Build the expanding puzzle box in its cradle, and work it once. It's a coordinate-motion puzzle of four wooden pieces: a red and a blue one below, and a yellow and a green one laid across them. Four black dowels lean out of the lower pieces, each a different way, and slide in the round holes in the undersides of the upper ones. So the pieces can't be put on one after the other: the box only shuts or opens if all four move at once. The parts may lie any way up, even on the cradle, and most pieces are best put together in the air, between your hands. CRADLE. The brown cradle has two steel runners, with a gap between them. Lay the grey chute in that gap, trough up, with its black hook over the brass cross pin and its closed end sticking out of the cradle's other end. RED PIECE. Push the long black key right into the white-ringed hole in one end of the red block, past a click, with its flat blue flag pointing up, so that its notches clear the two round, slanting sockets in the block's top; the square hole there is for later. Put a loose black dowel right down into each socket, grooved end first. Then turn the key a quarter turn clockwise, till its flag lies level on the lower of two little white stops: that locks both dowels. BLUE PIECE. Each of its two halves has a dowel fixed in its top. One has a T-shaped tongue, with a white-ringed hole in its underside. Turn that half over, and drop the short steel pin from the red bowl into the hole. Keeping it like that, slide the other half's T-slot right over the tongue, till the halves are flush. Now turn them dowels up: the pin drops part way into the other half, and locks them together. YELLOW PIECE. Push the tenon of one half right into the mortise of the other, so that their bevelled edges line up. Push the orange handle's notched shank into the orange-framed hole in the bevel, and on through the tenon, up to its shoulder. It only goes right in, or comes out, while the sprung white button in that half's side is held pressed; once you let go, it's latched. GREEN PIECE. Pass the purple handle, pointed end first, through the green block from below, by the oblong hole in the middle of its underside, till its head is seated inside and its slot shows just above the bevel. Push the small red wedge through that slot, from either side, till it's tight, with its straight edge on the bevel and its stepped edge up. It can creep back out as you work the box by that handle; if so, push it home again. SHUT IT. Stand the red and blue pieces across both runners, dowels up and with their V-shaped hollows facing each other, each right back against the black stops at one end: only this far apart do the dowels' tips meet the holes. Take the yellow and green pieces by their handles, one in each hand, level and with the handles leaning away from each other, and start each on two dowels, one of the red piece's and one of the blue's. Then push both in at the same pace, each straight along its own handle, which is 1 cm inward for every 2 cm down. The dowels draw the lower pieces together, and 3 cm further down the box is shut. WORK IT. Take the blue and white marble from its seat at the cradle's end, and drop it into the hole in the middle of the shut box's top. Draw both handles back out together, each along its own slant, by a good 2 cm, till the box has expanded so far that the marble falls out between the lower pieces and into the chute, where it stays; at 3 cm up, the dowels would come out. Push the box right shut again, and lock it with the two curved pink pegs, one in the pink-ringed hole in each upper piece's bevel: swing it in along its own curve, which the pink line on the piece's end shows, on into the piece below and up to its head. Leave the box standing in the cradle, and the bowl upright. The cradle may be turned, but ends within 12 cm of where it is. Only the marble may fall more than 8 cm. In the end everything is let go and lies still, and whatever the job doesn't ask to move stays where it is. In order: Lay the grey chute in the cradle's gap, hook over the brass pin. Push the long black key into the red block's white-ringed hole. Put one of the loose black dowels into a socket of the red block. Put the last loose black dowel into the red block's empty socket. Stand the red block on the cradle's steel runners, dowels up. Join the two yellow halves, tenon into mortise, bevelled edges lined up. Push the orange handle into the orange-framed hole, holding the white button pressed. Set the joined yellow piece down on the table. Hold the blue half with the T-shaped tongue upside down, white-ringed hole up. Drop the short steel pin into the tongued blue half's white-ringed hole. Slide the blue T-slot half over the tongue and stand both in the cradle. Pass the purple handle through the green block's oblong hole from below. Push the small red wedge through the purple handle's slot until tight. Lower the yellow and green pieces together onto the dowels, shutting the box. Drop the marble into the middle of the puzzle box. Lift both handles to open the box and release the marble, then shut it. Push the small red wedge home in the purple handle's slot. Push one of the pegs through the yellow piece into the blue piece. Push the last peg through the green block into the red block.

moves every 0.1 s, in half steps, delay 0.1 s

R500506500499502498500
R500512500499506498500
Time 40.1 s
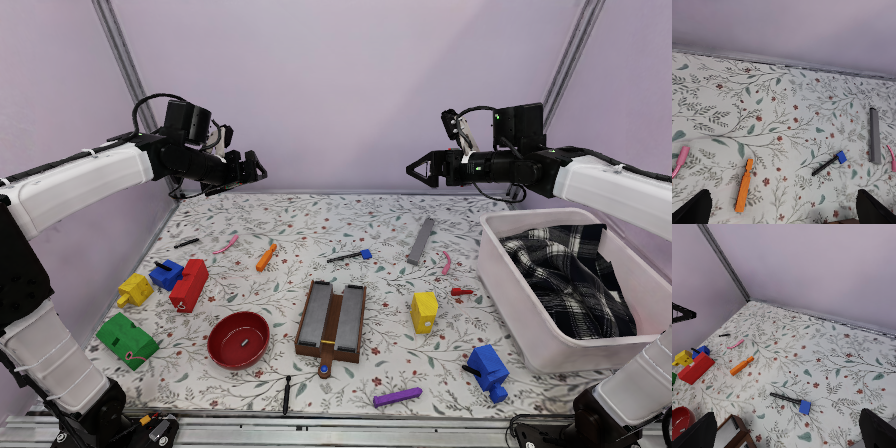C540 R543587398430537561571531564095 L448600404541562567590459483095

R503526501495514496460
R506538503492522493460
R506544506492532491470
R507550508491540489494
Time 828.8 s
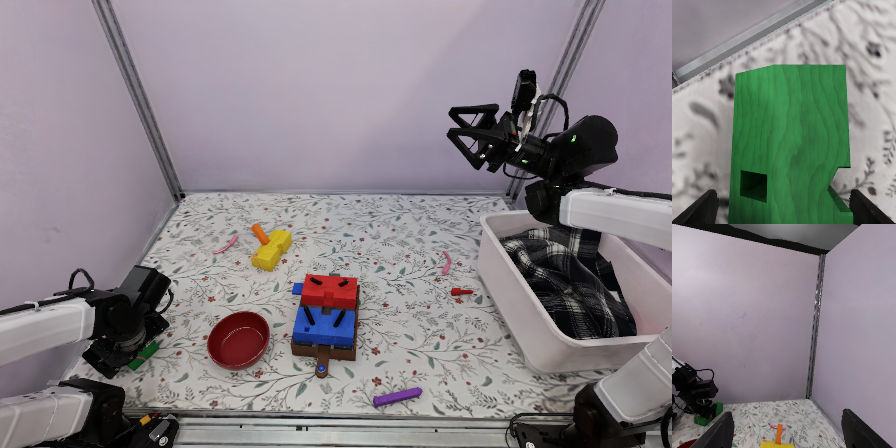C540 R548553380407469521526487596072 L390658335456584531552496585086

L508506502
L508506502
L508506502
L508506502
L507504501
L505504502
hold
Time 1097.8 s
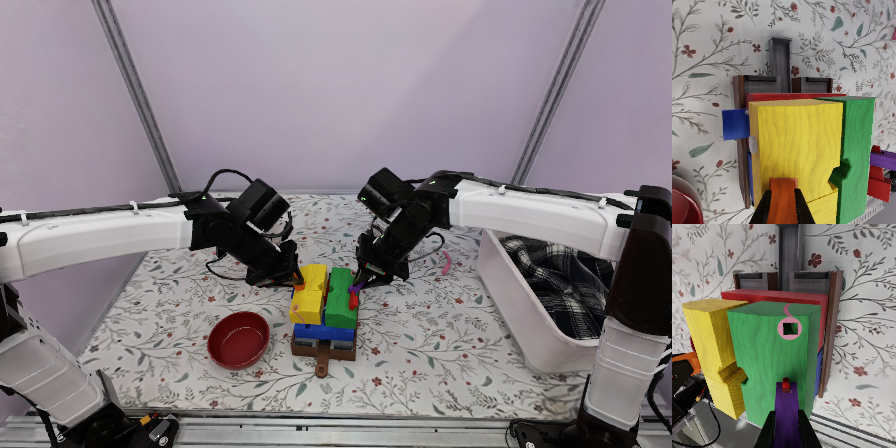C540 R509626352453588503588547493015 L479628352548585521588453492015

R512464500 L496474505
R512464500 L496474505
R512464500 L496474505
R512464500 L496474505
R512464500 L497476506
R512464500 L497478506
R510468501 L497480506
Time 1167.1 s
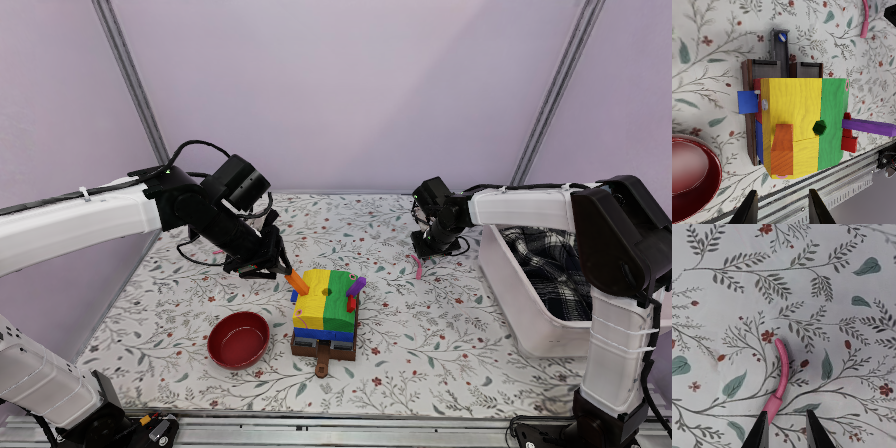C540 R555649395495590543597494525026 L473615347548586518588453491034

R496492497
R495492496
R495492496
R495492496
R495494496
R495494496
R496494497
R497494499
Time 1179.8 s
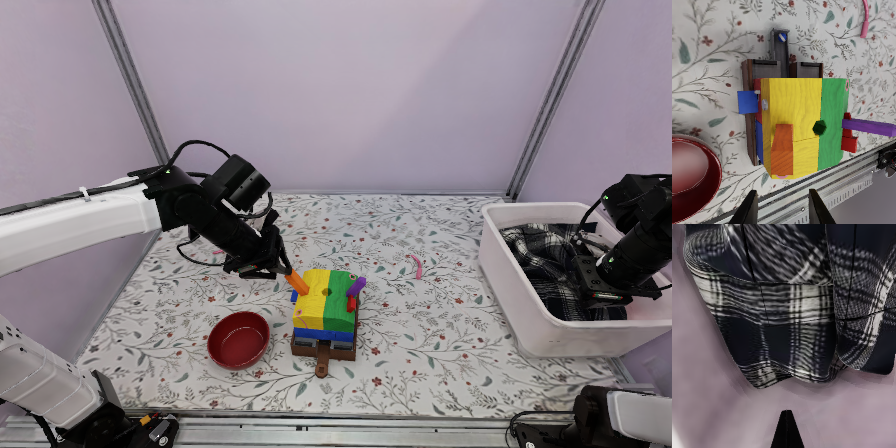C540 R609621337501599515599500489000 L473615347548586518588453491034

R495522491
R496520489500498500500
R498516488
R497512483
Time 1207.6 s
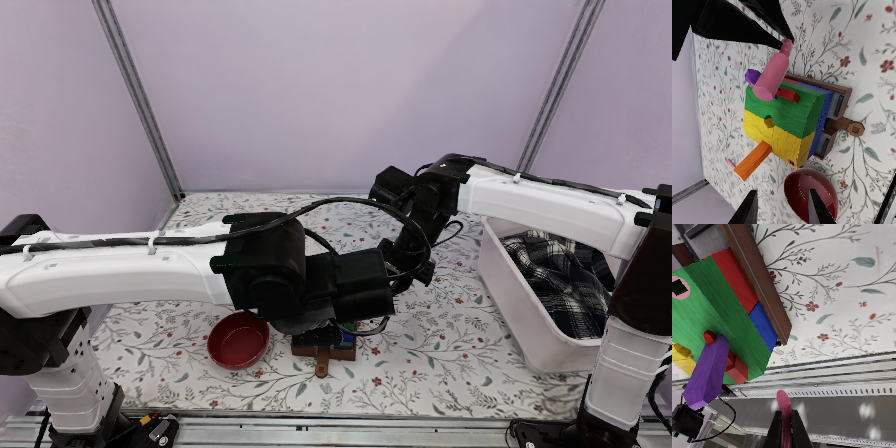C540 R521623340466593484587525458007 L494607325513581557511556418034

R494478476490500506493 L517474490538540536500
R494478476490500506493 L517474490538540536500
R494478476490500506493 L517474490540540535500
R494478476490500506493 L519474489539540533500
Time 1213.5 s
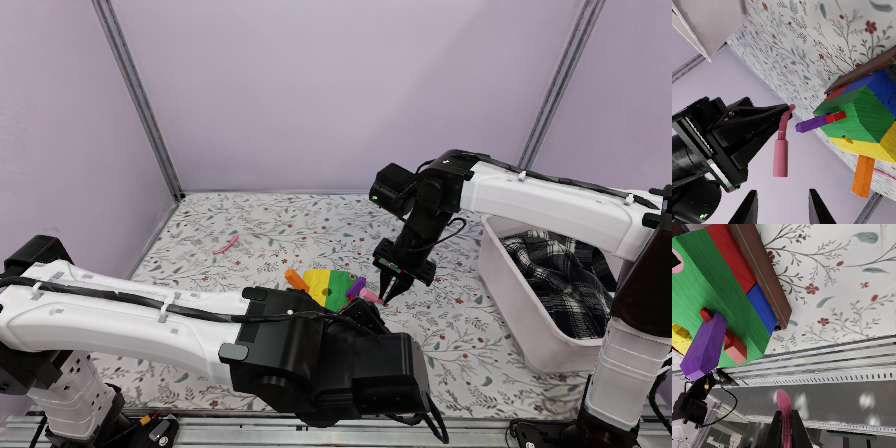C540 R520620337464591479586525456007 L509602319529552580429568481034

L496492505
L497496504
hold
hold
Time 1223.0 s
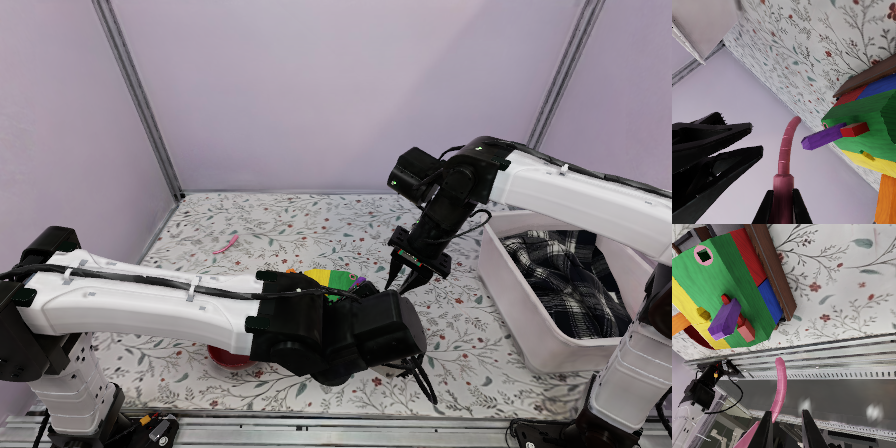C540 R523612337458589485585533458021 L512607330530552580427567484013

R472508499553496541519
R467506507555498545512
R464500513556500547500
R462494514555502549500 L498492501
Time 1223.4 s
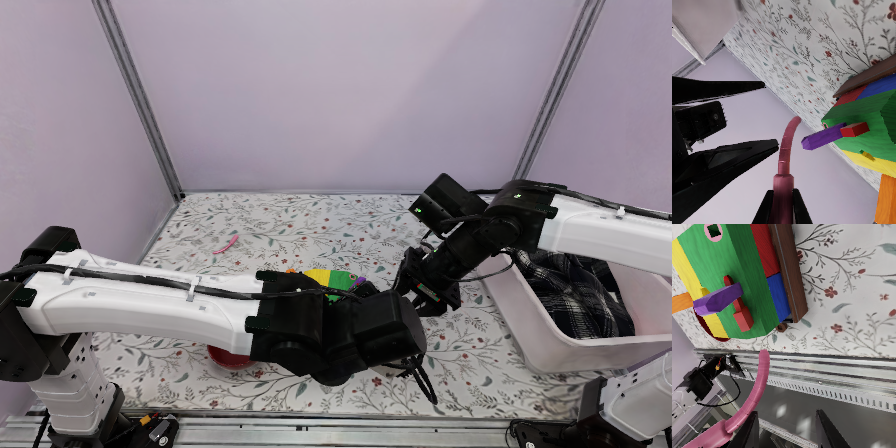C540 R524617331446584498581551470039 L512607330530552580427567484013

R462490514556504551500 L498484501
R464486513556504551500 L489472501495500496490
R464482513557504553500 L481466504491500491490
R464478513557504553500 L464464506482500485490
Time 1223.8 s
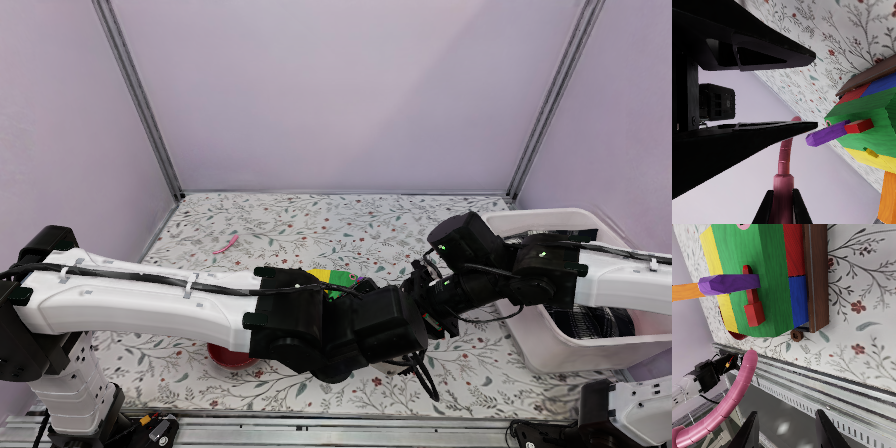C540 R522622328431571514569571486039 L513605330531553579428567484013

R464476513558504555500 L449454510476498474490
R466472512558504555500 L430452514471498464490
R467466511558504555500 L418468514464498460490
R473456513554506552500 L421490510461500460490
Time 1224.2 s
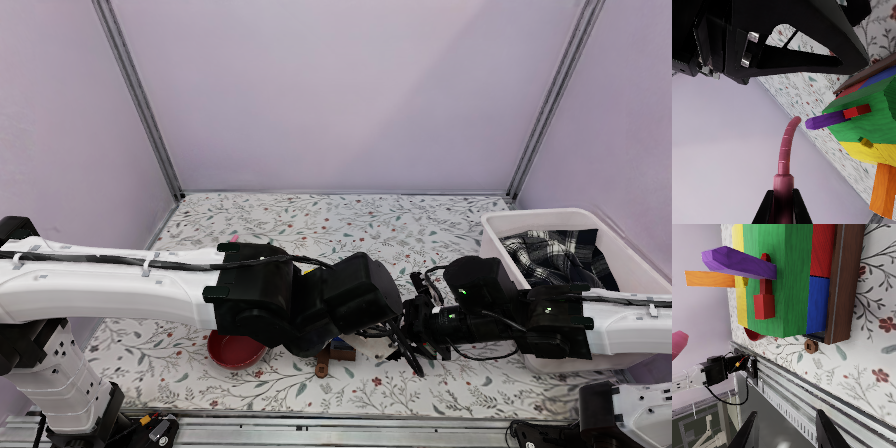C540 R519627325420554525557582502039 L506599332536557574435572476013

R476448514549506551500 L431500509458502457490
R479446516541506544500 L438506505457504455490
R486454517534506536500 L442504503458504453490
R492458514525506528500 L444498502457504451490
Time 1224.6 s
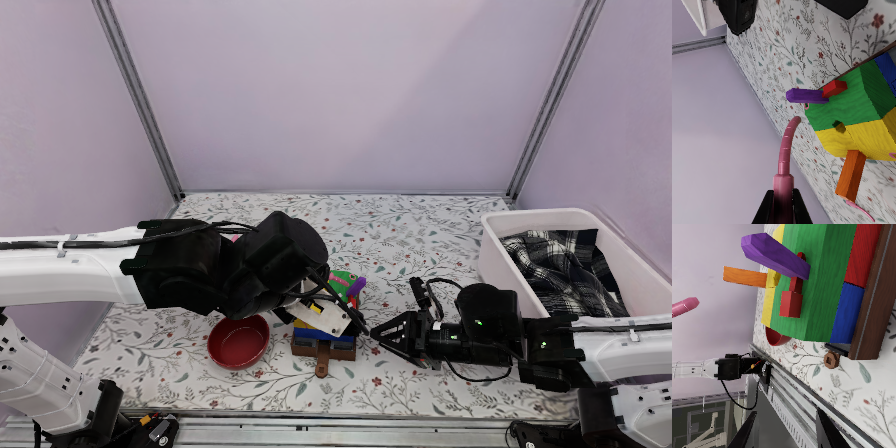C540 R516627324413538531544588516039 L493599335543562565447576462013

R496462514519506522500 L446496498458506450490
R500468512515506515500 L448496497458508450490
R503478510513506511500 L449500494459508452490
R504484507511506508500 L450498493458510453490
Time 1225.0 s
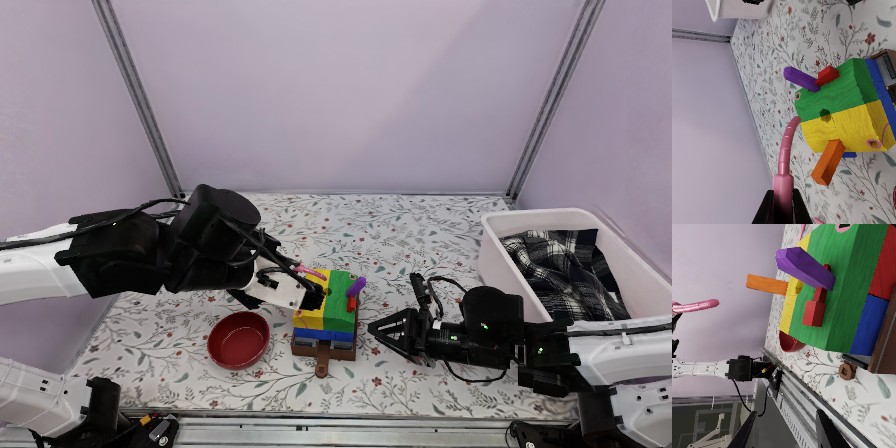C540 R515624325410529533537590522039 L479598338556563554467576444013

R504484507509506509500 L452498492457512451490
R504486507509504509500 L454498491458514450490
R505486509509504509500 L454500487458516450490
R505486509509504509500 L456498483458518450490
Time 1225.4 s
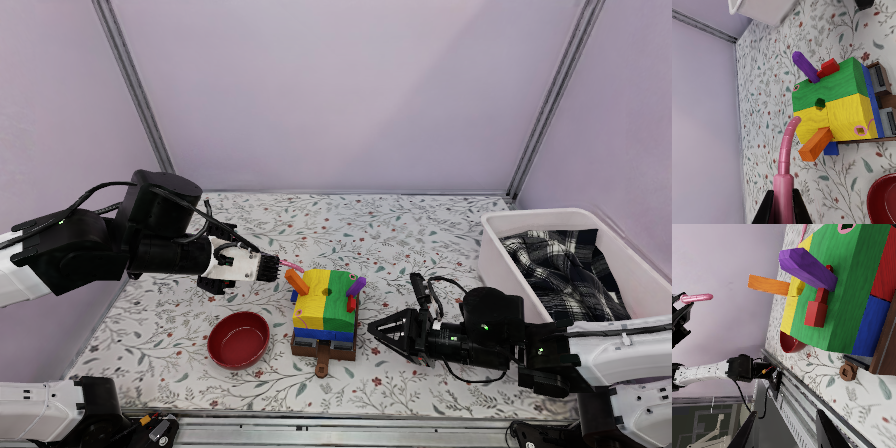C540 R515623325410528534537590522039 L469598342566560546483571431013

R505488509508504507500 L458496482458518450490
R505488509508504507500 L464508481462520453490
R505490509508504507500 L468520476466520455490
R505490509508504507500 L481548474472522463490
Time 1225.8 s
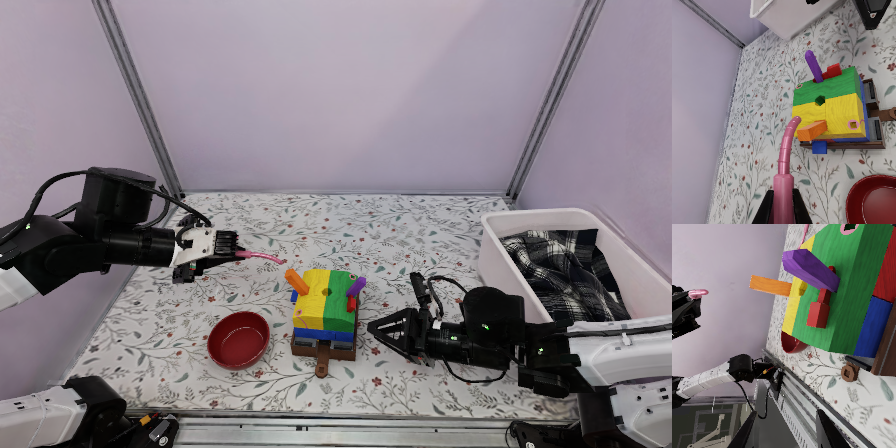C540 R515623325410528534537590523039 L456599345577552536501557418013

R505490509508504507500 L488566475479522466490
R505490509508504507500 L501548474488520475490
R505488509508504507500 L511552478495518480490
R505490509506504506500 L517546481503518485490
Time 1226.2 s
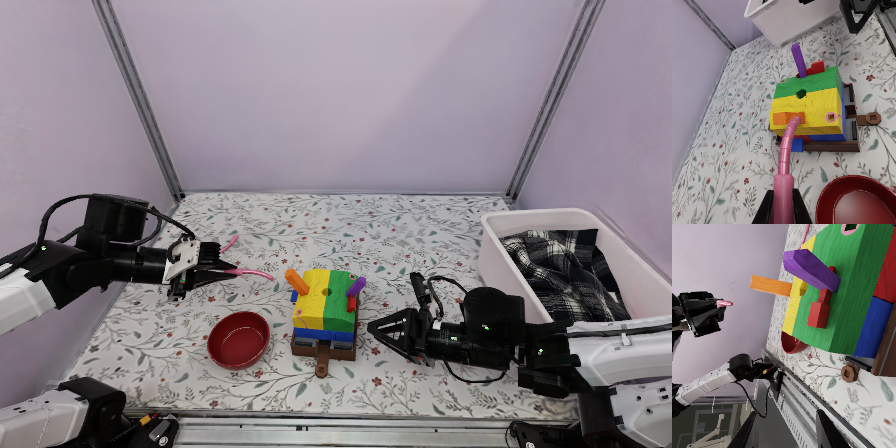C540 R515623325410527534536590524039 L452609344584547528504545411013

R504490507506504506500 L515560482504514486490
R504490507505504504500 L513544486503512489490
R504492507505504504500 L515536489506510490490
R504492507502504503500 L516528491506510490490
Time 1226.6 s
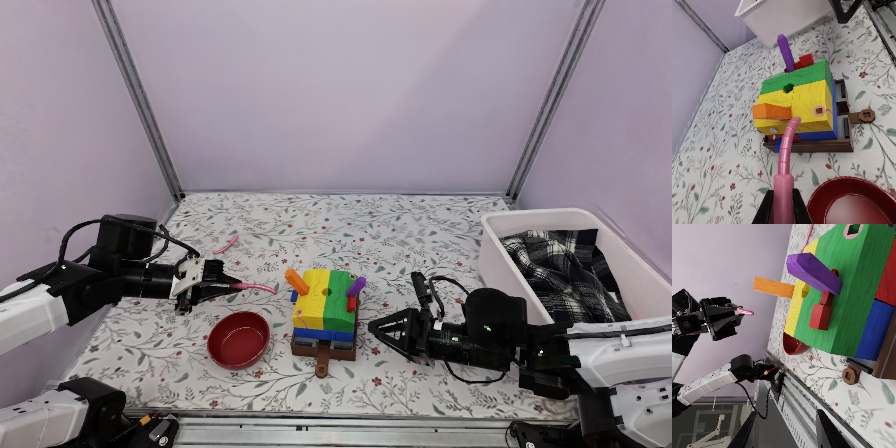C540 R515623325410526535535590524039 L453617343586545526503545411013

R504492507502504503500 L516536488502510492490
R504492507502504503500 L515536485501508493490
R504492507502504503500 L515528485501508493490
R504492507502504503500 L513524486501508493490
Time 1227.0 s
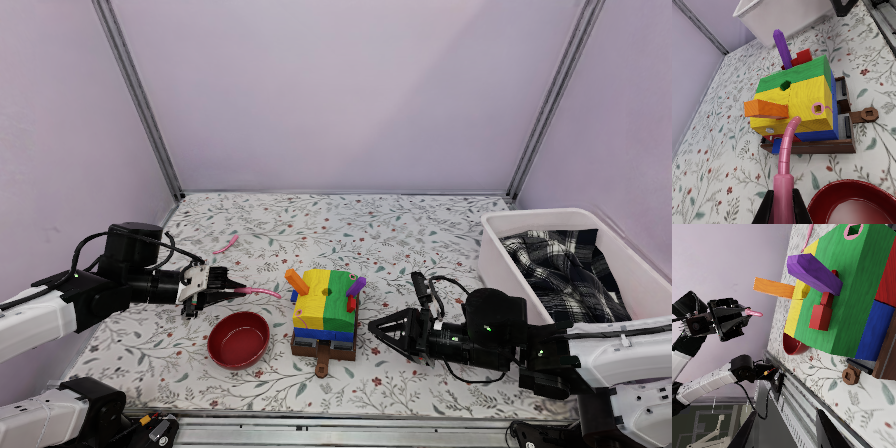C540 R515623325410526535535590525039 L454622343587543525503545411013

R504492507502504503500 L514524488502506495490
R503494505 L515526489502506495490
R502494503 L513524486500506496490
R501494502 L510520490
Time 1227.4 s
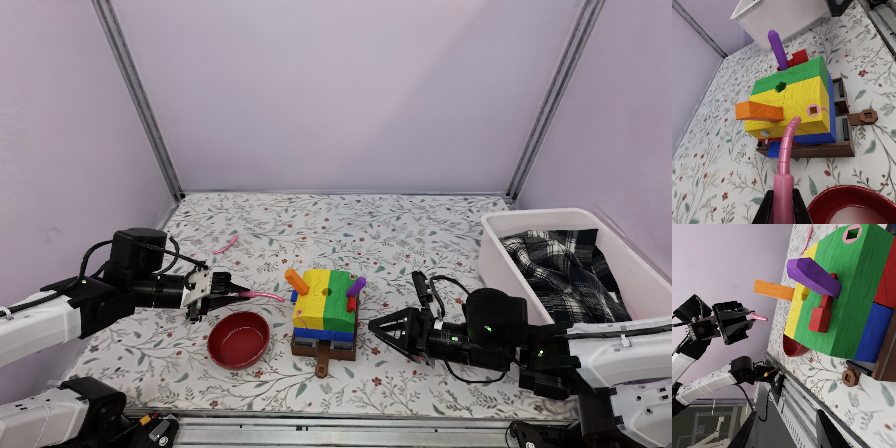C540 R515623326410525536535590525039 L456624342587542524502546411013

R501494502 L509518491
R500494500 L508518489
R500494500 L505518488
R502496499 L503516489
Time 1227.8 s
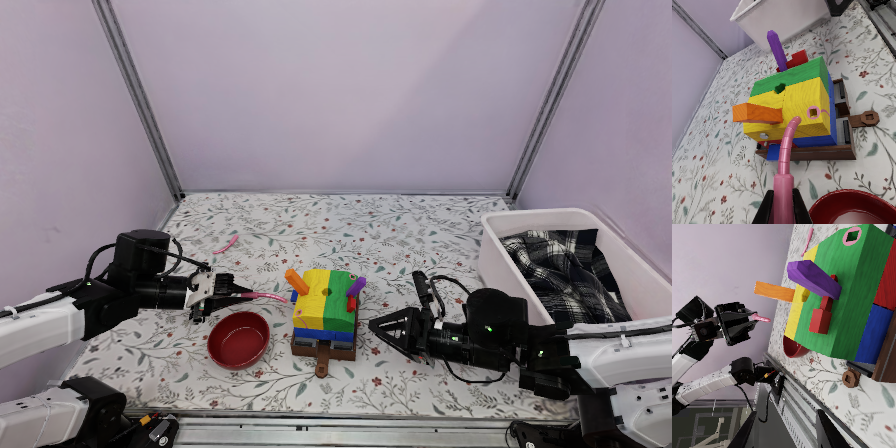C540 R515622326410525536535590525039 L457624343588541524503546411013

R500494500 L502516487
R500496500 L502516487
R500494500 L502518487
R500494500 L502518487
R500494500 L502518487
R500494500 L502518487
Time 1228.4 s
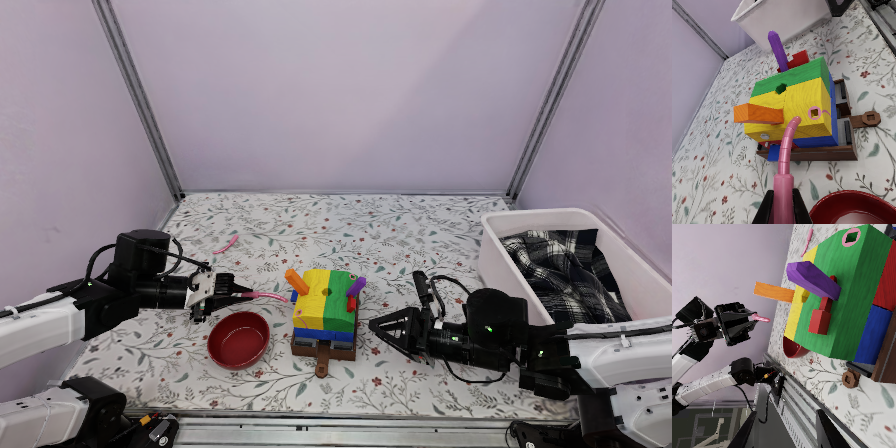C540 R515622326410525536535590525039 L457624343588541524503547412013

R500494500 L502518487
R500496500 L502514487
R500494500 L503508489
R500496500 L503506489
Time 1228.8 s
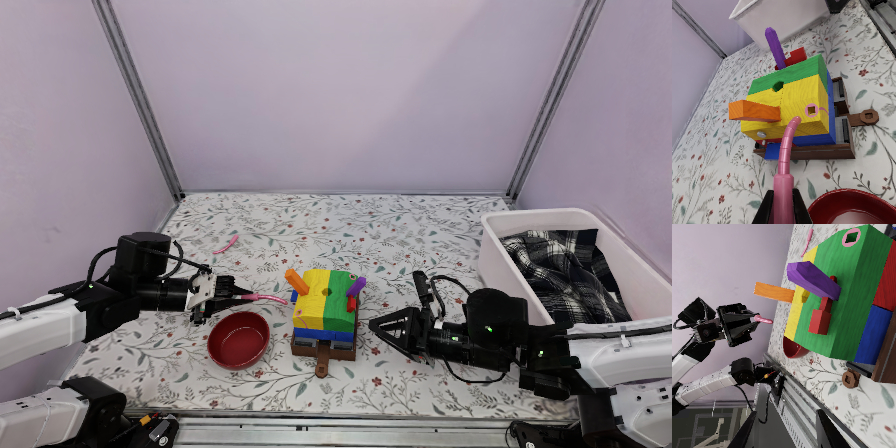C540 R515622326410525536535590525039 L457625343588541524503546411013

R500496500 L503508489
L503508489
L503508489
L501508490
L501508490
L501508490
L501508490
L501508490
L501508490
L501506490
L503500494
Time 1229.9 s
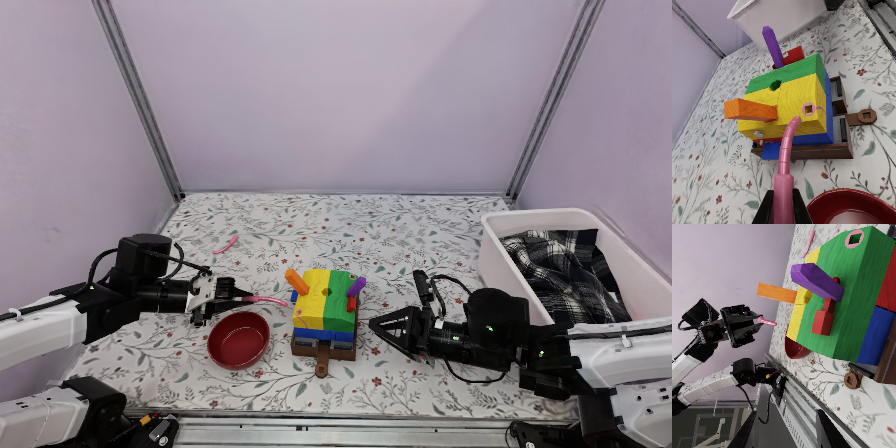C540 R515622326410524537535590525039 L457626342588542524502546411013

L504496495
L503496496
L503496496
L502496495
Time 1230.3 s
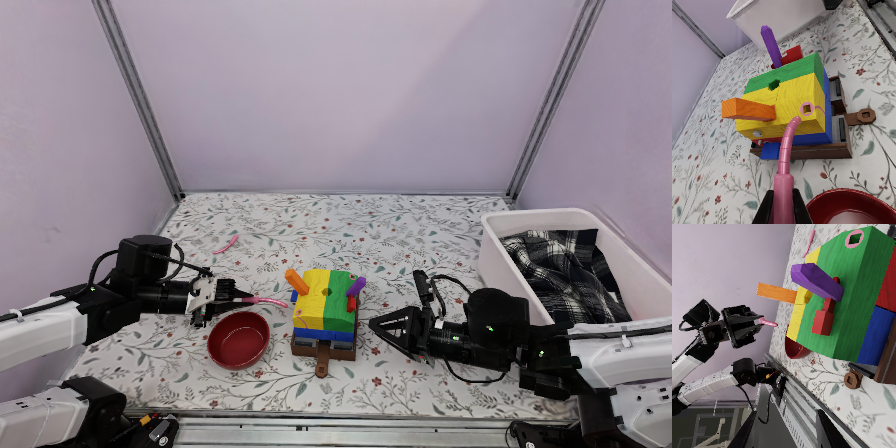C540 R515622326410524537535590525039 L457627342588541524502546411013

L502496495
L502496495
L502496495
L502498495
L502498495
L503498496
L503498496
L501498497
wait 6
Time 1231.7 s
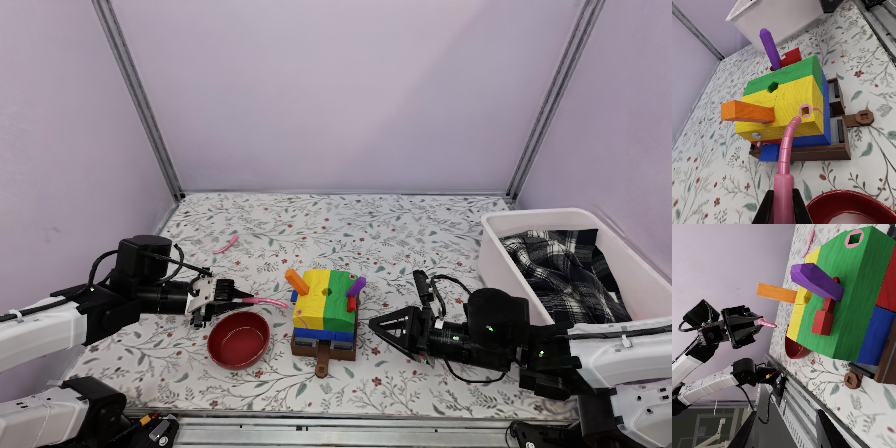C540 R515622326410524537535591525039 L457626341588541523502546411013

hold
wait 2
L503502501
hold
L507506501
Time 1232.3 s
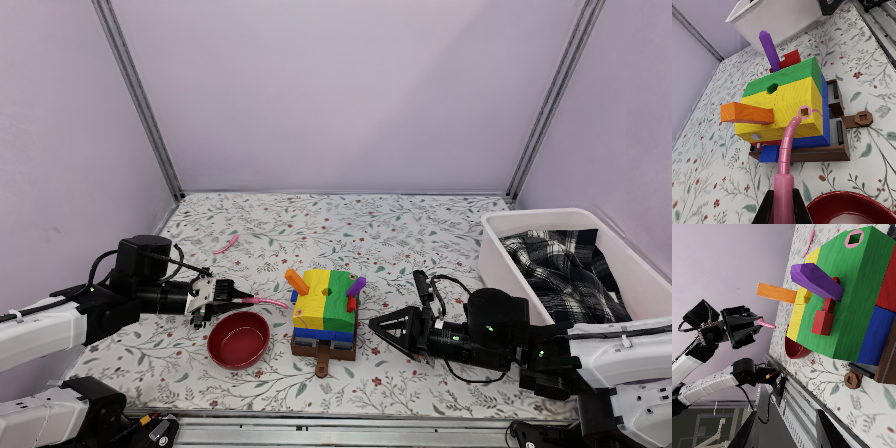C540 R515622326410524537535591525039 L457626341589541522501546411013

L510508501
L514512501499498503490
L515514506
L511514508498496505490
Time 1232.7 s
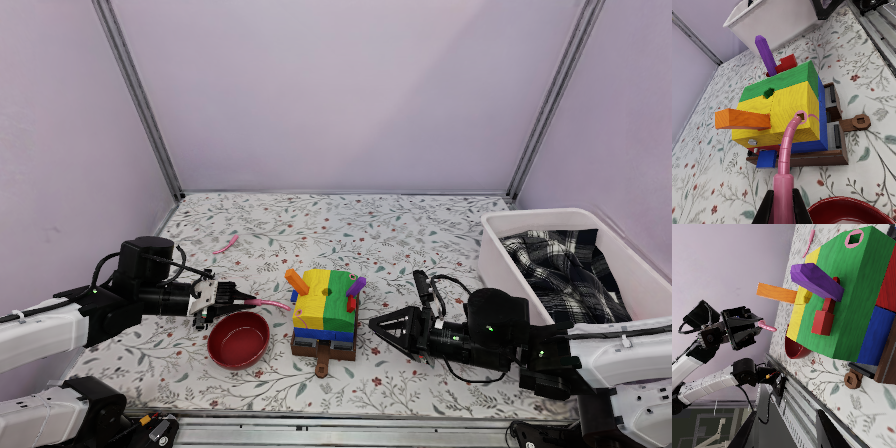C540 R515622326410524537535591525039 L459627340589540521500546411013

L509516511498494505490
L507514512498494505490
L507512512500494504490
L506510510500494504490
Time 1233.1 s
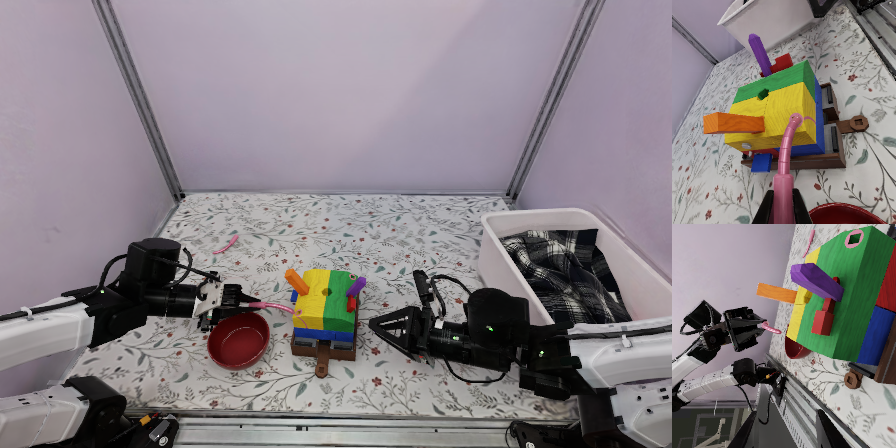C540 R515622326410524537535591525039 L461628340589541520499545411013

L504508511502494503490
L501508511499494503490
L499508510499494503490
L499508510499494503490
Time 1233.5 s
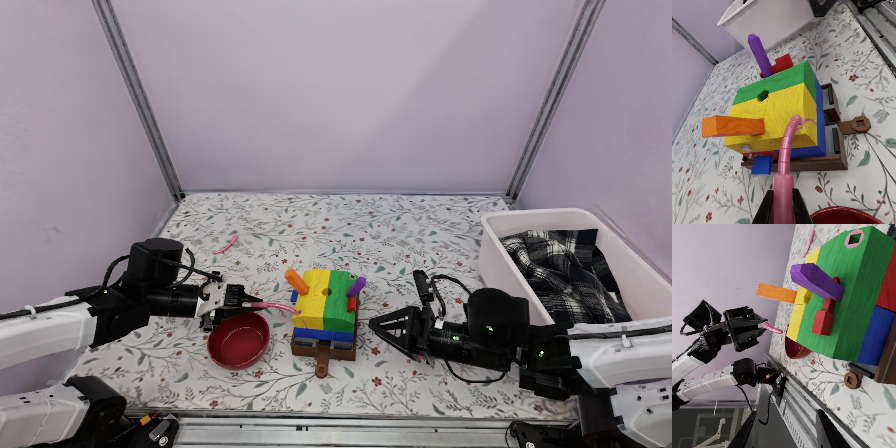C540 R515622326410524537535591525039 L461628340589541520499546411013

L498508508499494503490
L498508508499494503490
L498508508499494503490
L499506510499494503490
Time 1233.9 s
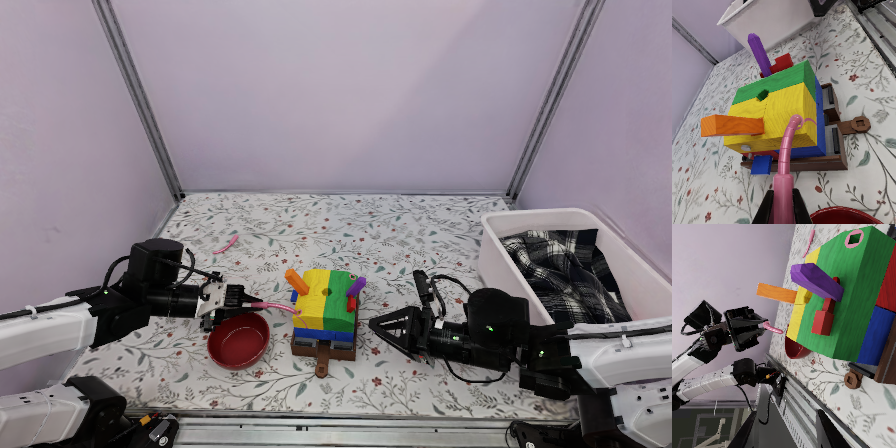C540 R515622326410524537535591525039 L461628340589541520499546411013

L499506510499494503490
L499506510499494503490
L498506508499494503490
L498506508500494504490
L498506508500494504490
L498506508500494504490
L498506508499494503490
L498506508499494503490
L499506507
L498506505
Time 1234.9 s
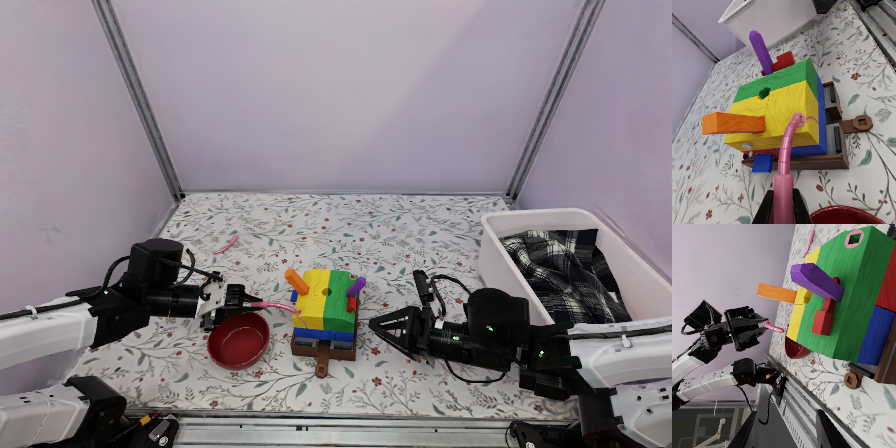C540 R515622326410524537535591525039 L461629341589541521500546411013

L500506504
L500504504
L500504504
L498504505
L498504505
L498504505
L498504505
L498504505
L500504504
L500504504
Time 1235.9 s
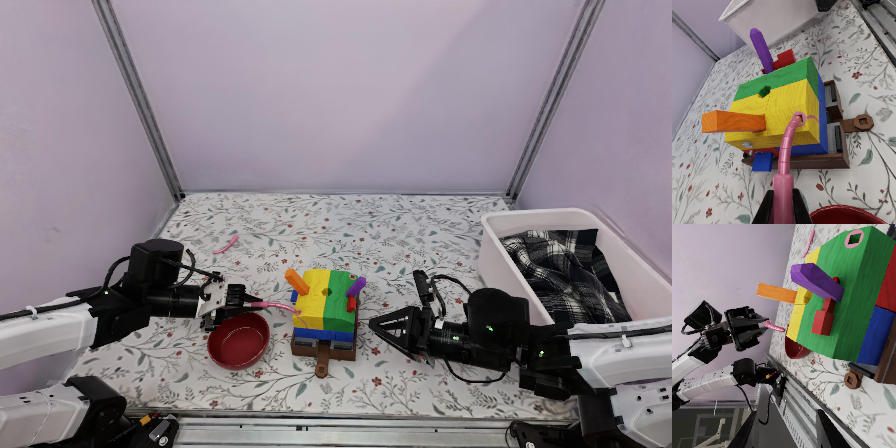C540 R515622326410524537535591525039 L461629341588542522500546411013

hold
hold
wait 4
L499500503
L497502504
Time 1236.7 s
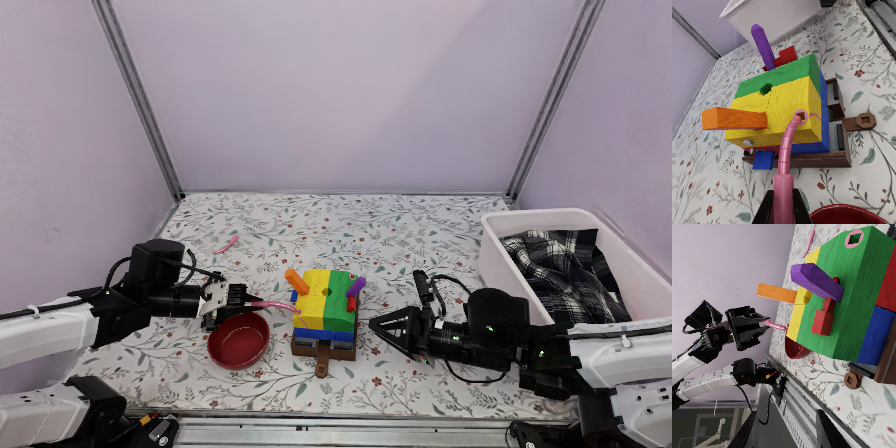C540 R515622326410524537535591525039 L461629341588542522501545411013

L499502503
L501502502
L503502501
L503504501
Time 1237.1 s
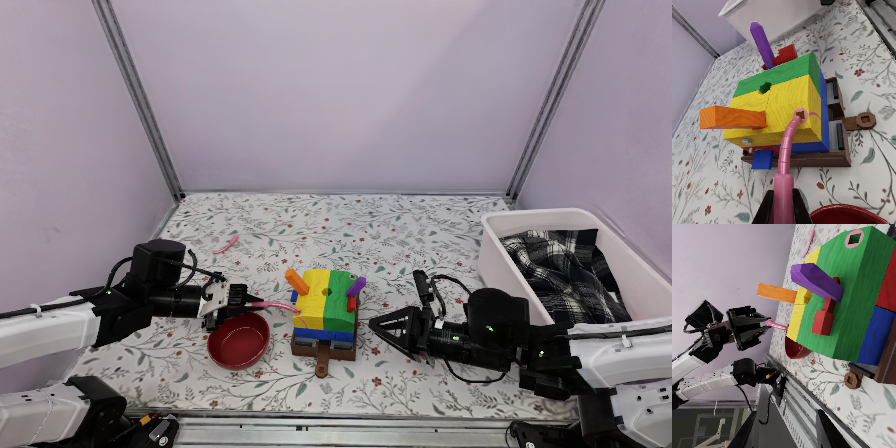C540 R515622326410524537535591525039 L461630342588543522501545411013

L504504500
L506502499
L507504501499500503490
L507504501500500504490
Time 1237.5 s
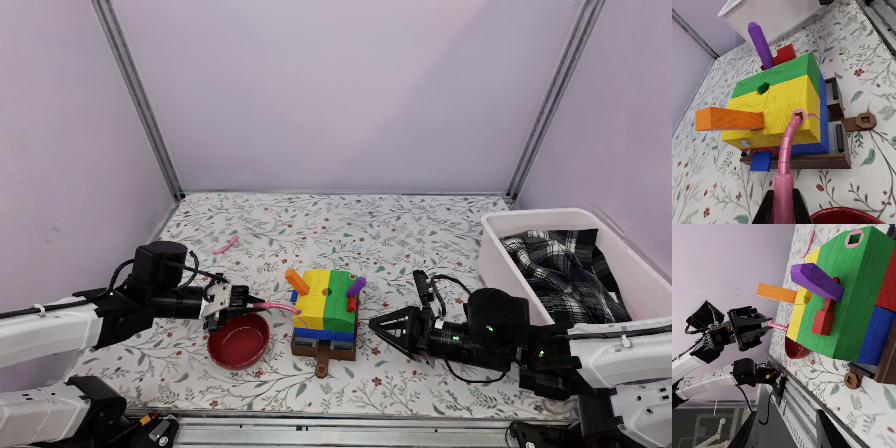C540 R515622326410524537535591525039 L462630341588542522500545411013

L507504501501498506490
L505504502499498507490
L504504503499498507490
L502502503498498505490
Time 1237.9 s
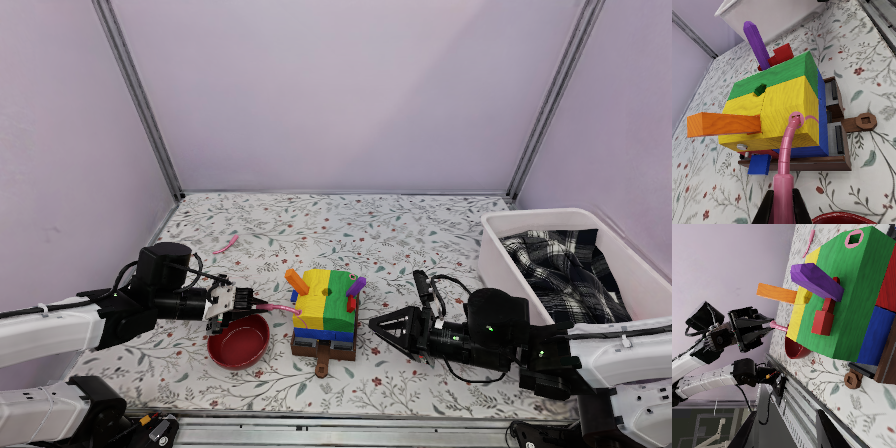C540 R515622326410524537535591525039 L463631341587543523500546411013

hold
hold
hold
hold
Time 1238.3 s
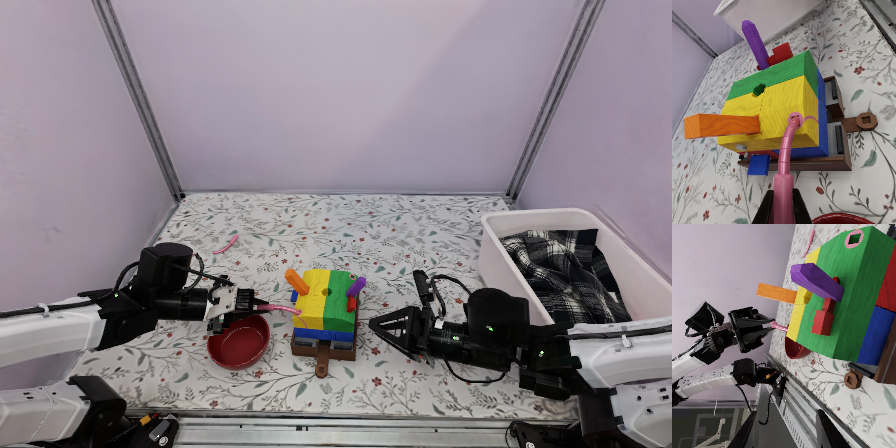C540 R515622326410524537535591525039 L464631341587544523500547412013

L500502500496500514490
L501504497497500523490
L500508496498500529490
L499512494500500532490
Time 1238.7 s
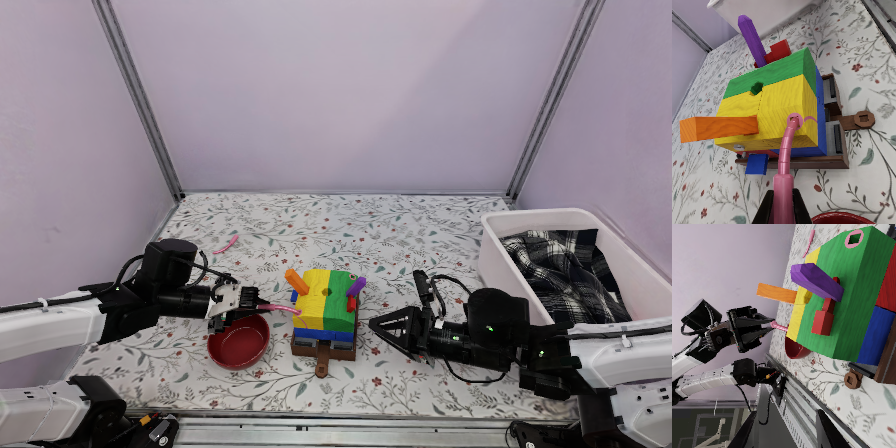C540 R515622326410524537535591525039 L464631341584549522497545411013

L499512494503500535490
L501514493506500536490
L501514493505502538490
L501514493504502537490
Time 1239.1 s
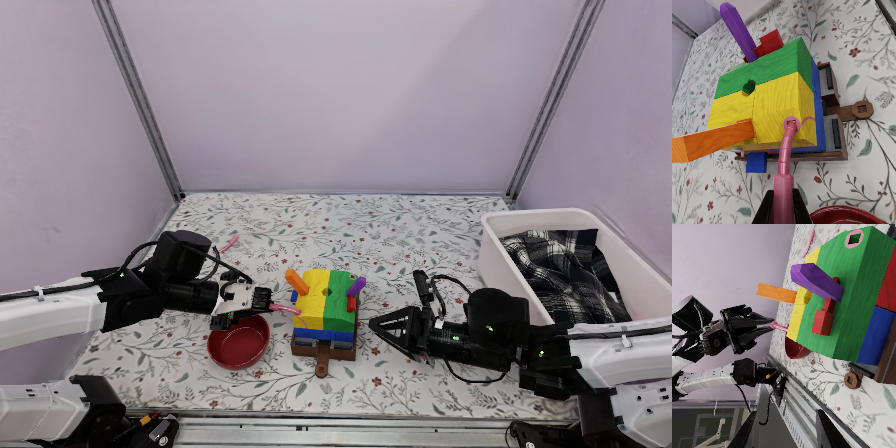C540 R515622326410524537535591525039 L466630341577560523491546412013

L501514493501504538490
L501516493498504542490
L501516493498502545490
L500516491497502548490
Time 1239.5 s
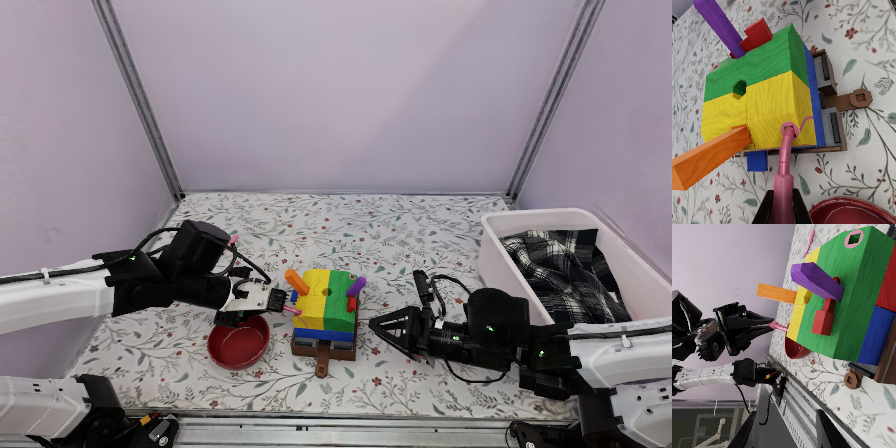C540 R515622326410524537535591525039 L469629341566571524482545413013

L500516491501500547490
L497516490501498547490
L495518491505498545490
L493518492506496543490
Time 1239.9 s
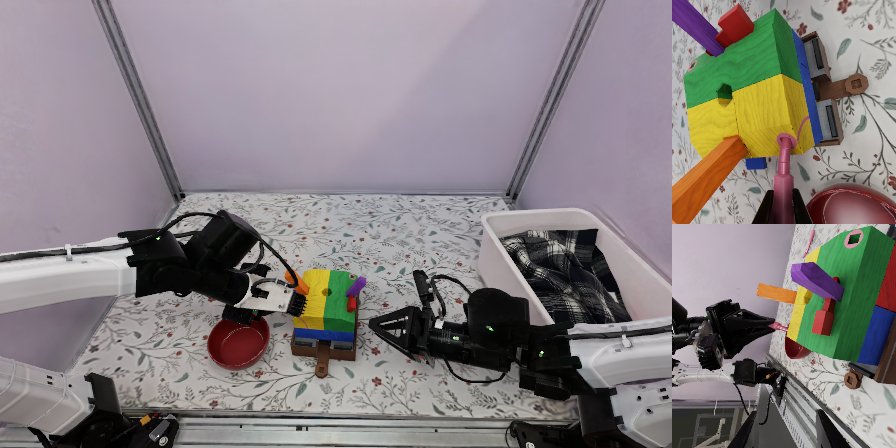C540 R515622326410524537535591525039 L471629340550583525472542414013

L493518492504498539490
L492518493501498538490
L492518493499500539490
L492518493500502541490
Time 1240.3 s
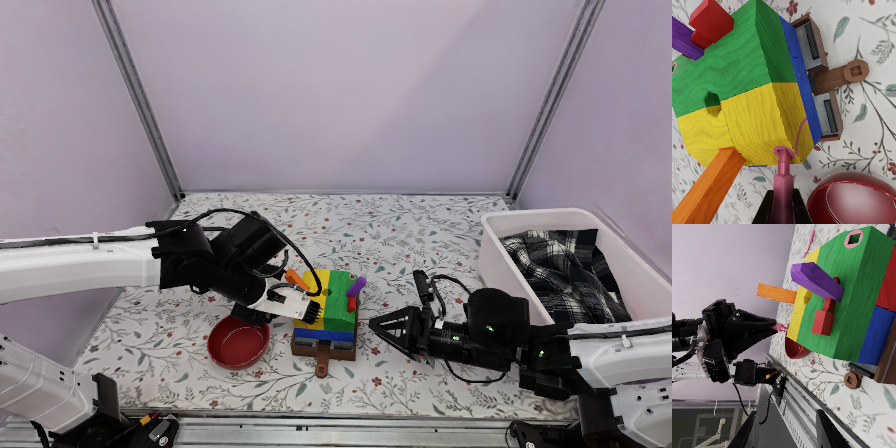C540 R515622326410524537535591525039 L474629340537589528466541416013

L494518494501504543490
L494518494500502546490
L490516494500502537490
L480518493498500529490
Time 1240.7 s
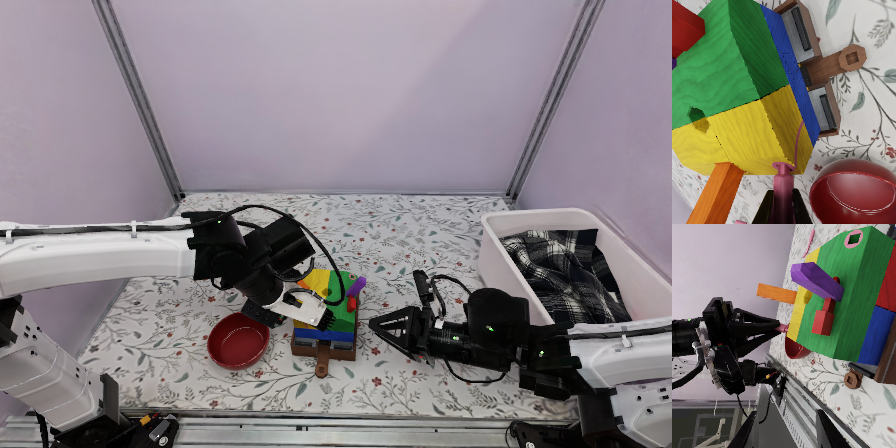C540 R515622326410524537535591525039 L476629340519594530456535417013

L471520489497498523490
L468524488495496524490
L468524488495496524490
L463528486492496523490
